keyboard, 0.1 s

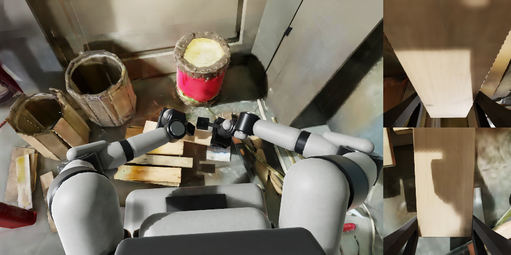R 88 841 377, -35 93 7, 19 0 98, 55. L -123 836 417, -41 91 8, -19 1 -98, 55. Camera 990, 0 89 45, 100 0 0

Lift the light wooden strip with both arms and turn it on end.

R> a10 r6 w2 i1 e1 j3 x6 L> a8 r15 w5 i1 e1 j2 x40
